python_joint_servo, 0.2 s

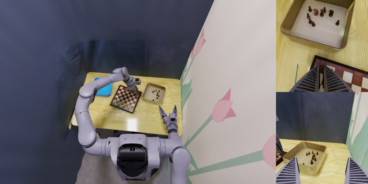R joints -144 4 8 -167 4 -23 7, 354 -258 172, 93 0 -36, 1 -100 1, 119. L joints -17 26 101 -77 -38 36 -55, 554 -10 50, -3 -35 -94, -100 6 1, 8. Camera -95 -33 1272, 47 1 -88, 0 -100 -1
right.servo_j([-2.521, 0.071, 0.145, -2.908, 0.064, -0.406, 0.117])
right.gripper.move(0.119)
left.servo_j([-0.292, 0.458, 1.770, -1.339, -0.658, 0.633, -0.966])
left.gripper.move(0.008)

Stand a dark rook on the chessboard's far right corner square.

left.servo_j([-0.281, 0.452, 1.772, -1.327, -0.654, 0.626, -0.957])
left.gripper.move(0.003)
